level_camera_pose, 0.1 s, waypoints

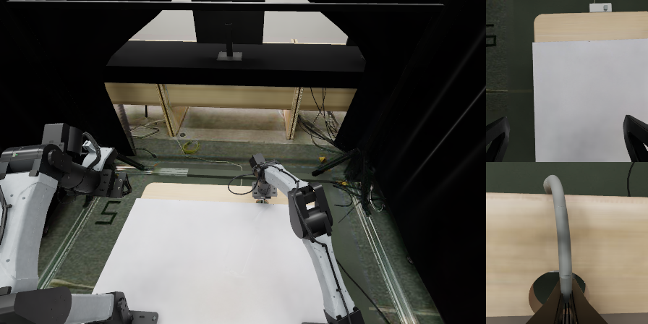R 93 821 590, 5 97 23, 100 -4 -2, 6. L -374 508 394, 6 90 44, 100 -3 -7, 98. Camera 815, 0 71 70, 100 0 0
R523705397505597523600496498006 L407627348506590544600497493098

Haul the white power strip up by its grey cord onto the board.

R522696400503594533600497499000
